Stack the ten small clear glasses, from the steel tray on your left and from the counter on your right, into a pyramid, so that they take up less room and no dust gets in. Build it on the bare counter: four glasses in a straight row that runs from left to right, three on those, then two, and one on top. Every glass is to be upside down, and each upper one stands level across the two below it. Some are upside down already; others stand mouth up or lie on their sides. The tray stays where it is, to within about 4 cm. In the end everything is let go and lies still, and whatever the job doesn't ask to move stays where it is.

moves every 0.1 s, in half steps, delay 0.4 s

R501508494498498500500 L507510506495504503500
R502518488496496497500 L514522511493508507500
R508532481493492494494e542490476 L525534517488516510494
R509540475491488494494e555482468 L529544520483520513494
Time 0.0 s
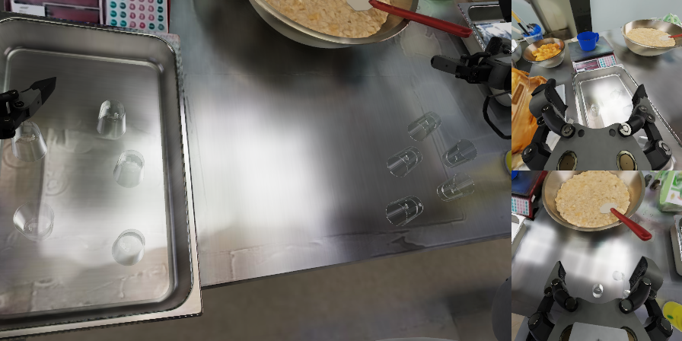C562 R618612371469558576593500538121e643624260 L452605326514524596599502485121e477635212

R518552471490488490490 L532546523481524514490
R516554471488486489493 L534548525478528516494
R512552470487486491492e546476477 L532546525478528518492
R514546472487486491495e553468478 L530544524478526518495e418464520
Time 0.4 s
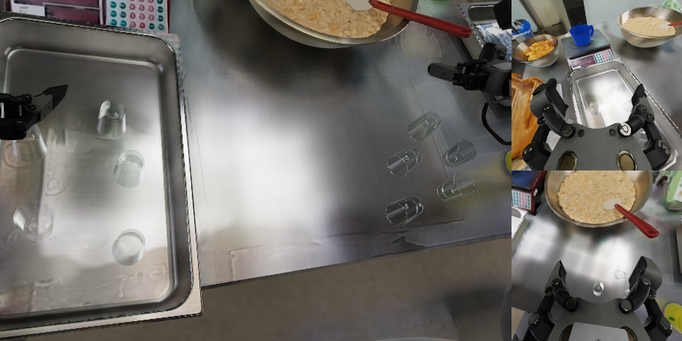C562 R618616368466561572590500543116e647623258 L456611328521533592597506476116e473634214

R518550471486484487493 L530542522478526516493e412456519
R515548475488484489495 L529548520476528520495
R511546474487486491493 L527546520476528520493
R510546473487486491495e539464490 L527542520478528518495e440446545
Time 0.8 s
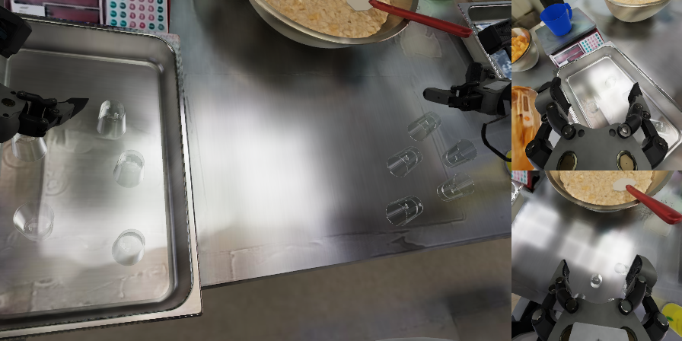C562 R620627361462569562584498554105e655619253 L463622334534552579588512454105e460629220

R510546473488484489493e545456491 L526542522478526516493e441442547
R520550471486484487495 L525546519478526518495
R515548475486486489492 L527546520478528518493
R511548476487486491494 L528544522478528518495e486450571
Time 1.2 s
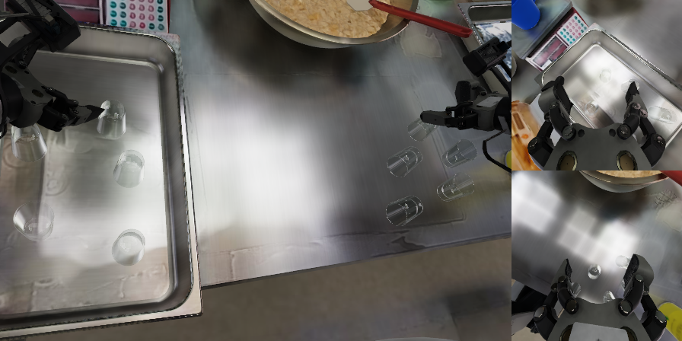C562 R621634357459574553578498562098e660616251 L469630337540566563577513437098e450622227

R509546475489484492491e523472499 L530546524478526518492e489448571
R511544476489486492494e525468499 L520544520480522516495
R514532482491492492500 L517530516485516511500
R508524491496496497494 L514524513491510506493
